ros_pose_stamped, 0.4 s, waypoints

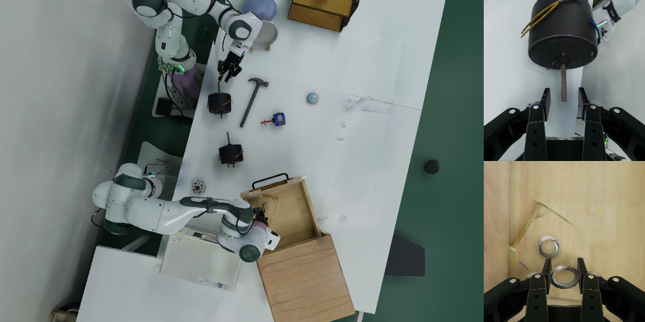R 642 -340 261, 15 28 -95, 54 -82 -16, 32. L 286 270 92, -30 -75 -59, -74 -20 64, 40. Camera 503 -193 1554, -1 5 -100, 97 25 0
right_pose: {position: {x: 0.6417, y: -0.3403, z: 0.2607}, orientation: {x: -0.948, y: -0.272, z: -0.113, w: 0.117}}
right_gripper: {position: 0.0321}
left_pose: {position: {x: 0.2856, y: 0.2700, z: 0.0920}, orientation: {x: 0.773, y: -0.442, z: 0.062, w: 0.450}}
left_gripper: {position: 0.0396}

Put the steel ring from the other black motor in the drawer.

right_pose: {position: {x: 0.6445, y: -0.3379, z: 0.2396}, orientation: {x: -0.944, y: -0.281, z: -0.122, w: 0.123}}
right_gripper: {position: 0.0003}
left_pose: {position: {x: 0.2854, y: 0.2700, z: 0.0919}, orientation: {x: 0.773, y: -0.442, z: 0.062, w: 0.450}}
left_gripper: {position: 0.0402}
